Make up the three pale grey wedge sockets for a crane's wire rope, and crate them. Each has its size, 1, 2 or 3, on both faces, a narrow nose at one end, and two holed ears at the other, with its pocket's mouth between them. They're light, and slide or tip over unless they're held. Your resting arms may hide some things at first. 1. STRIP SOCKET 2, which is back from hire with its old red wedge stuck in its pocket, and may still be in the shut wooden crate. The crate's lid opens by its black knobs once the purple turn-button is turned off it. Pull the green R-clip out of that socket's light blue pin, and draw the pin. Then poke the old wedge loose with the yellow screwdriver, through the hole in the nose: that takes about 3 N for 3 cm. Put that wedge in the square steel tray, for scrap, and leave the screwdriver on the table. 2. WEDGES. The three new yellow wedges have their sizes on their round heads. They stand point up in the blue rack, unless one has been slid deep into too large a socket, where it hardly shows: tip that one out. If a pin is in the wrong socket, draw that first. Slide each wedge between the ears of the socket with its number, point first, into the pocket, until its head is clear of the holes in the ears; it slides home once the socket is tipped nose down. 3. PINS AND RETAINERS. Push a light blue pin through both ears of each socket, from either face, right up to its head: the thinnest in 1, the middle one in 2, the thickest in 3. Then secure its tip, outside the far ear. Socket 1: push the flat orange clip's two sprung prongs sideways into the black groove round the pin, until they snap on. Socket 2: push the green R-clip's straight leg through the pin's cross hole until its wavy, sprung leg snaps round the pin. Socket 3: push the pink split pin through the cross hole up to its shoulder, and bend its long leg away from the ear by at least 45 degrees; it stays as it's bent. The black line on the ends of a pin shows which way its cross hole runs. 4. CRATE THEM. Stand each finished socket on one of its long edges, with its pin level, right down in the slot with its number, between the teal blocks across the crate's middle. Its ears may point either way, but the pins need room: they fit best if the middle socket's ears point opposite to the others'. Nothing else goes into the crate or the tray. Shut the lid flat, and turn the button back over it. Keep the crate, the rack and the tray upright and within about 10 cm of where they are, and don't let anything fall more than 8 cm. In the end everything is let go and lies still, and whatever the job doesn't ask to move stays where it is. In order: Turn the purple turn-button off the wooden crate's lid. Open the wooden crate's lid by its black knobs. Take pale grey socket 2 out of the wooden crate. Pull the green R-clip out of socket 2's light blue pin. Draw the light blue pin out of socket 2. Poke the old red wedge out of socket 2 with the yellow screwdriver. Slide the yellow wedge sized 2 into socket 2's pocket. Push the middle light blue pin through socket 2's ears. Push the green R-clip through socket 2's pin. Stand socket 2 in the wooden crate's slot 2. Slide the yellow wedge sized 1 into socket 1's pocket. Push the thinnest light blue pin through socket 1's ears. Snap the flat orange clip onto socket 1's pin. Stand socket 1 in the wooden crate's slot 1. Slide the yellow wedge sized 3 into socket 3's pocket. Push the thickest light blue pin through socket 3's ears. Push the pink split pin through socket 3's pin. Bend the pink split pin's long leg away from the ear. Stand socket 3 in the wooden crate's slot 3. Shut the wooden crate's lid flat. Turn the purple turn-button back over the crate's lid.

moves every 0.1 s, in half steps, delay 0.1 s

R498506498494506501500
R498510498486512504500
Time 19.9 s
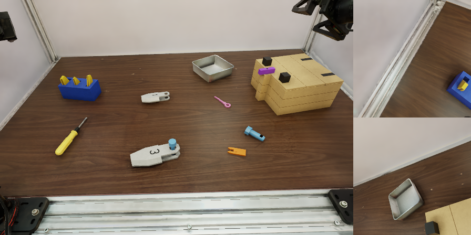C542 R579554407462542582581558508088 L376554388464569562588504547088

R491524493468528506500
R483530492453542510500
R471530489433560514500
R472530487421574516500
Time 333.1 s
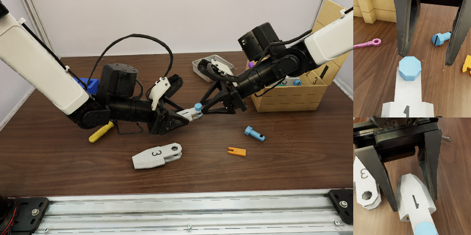C542 R511593361417556498500504600035 L499599366587542526528502404043

R613510450507516471500 L495518493495502505490
R618526445508520465500 L495516491493502505490
R621538447509524459500 L495516491493502505490
R610536459509522461500 L497516492495502505490
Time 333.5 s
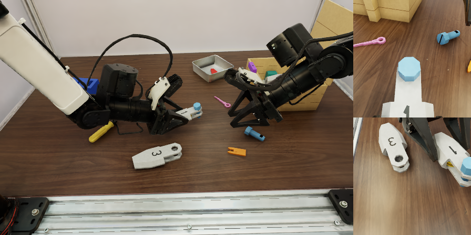C542 R527593348424565499505507600037 L498600366586543527529502404043

R596534464510520465500 L497510492
R572526481509516471500 L499506494
R554522494509514477500 L501504494
R533514510508512483500 L502502496
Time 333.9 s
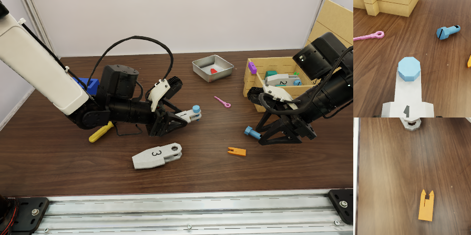C542 R541597339434575504512506599037 L498602366585545527529501404043

R519510522509512489500 L502500498
R509504527511510493500
R504502530512508497500
R502498530514506496500
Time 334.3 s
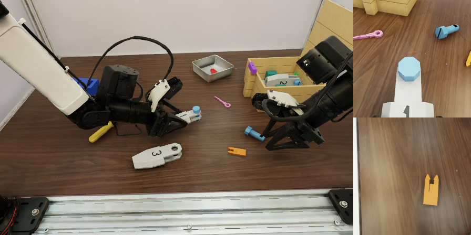C542 R544598337438578504514506599037 L498602365586545526529500404043

R500496530514506498500
R499496528512506499500
R497494525510504501500
R494492521508502503500
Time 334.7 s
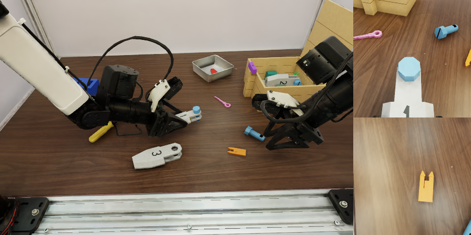C542 R545599338440580507516504599037 L498602365586545525528500404043

R494494515506502503500
R495494509
R497496504
hold
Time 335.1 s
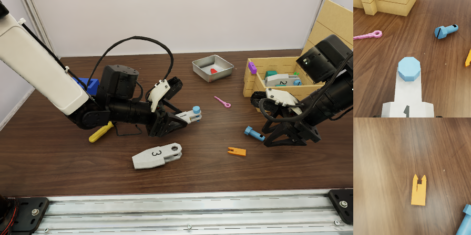C542 R544598340439579510517501599037 L498602365586545525528500404043

hold
hold
hold
R490506503500502504500
R481512508503504508500
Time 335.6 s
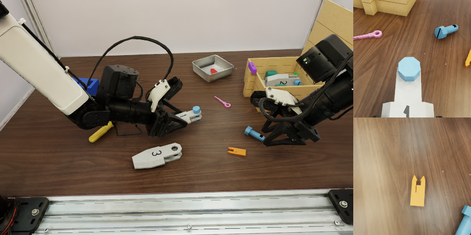C542 R544598340439579510517500599037 L498602365586545526528500404043

R464534516504510516500
R452556518504514520500
R447570514502514518500
R444562517504512518500
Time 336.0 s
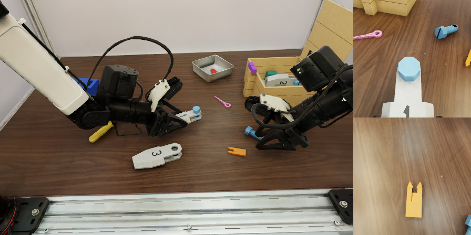C542 R540605342437577512521501598037 L498602365586545526528500404043

R450538522508510517500
R458522519508508515500
R472508516508506513500
R481506508505504509500
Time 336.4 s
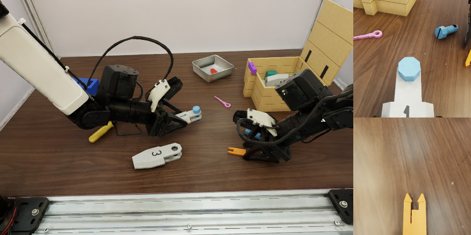C542 R535614343435574515524502597037 L498602365586545526528500404043

R492508501503502506500
R496508497
R499508492
R501508492
